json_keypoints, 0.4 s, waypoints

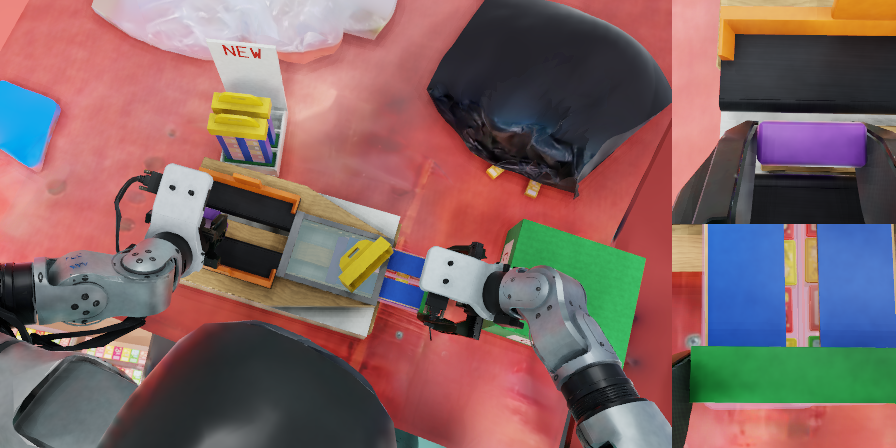R 256 -67 85, -9 55 -83, 99 16 0, 73. L 199 220 128, 61 13 -78, 19 -98 -2, 34. Camera 115 -1 788, 22 11 -97, 46 -89 0
{"right": {"points": [267.2, -133.0, 184.3, 209.9, -74.4, 85.0, 302.0, -59.0, 84.9]}, "left": {"points": [126.1, 204.8, 221.7, 204.2, 193.9, 127.2, 194.1, 246.9, 128.2]}}

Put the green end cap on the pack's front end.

{"right": {"points": [267.0, -131.5, 183.7, 213.5, -70.5, 86.0, 295.6, -56.1, 85.6]}, "left": {"points": [126.5, 206.0, 222.1, 206.2, 182.7, 127.2, 192.2, 259.3, 128.5]}}
